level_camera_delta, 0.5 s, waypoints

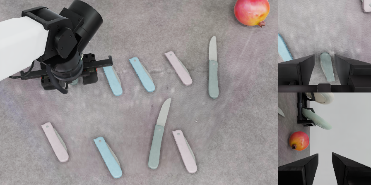R 299 584 346, -34 1 94, 0 -100 1, 25. L -126 696 339, -4 98 17, -98 0 -19, 35. Camera 723, 2 91 41, 100 -2 0

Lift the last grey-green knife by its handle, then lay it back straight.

R500500500500500500501 L500513501500500500501
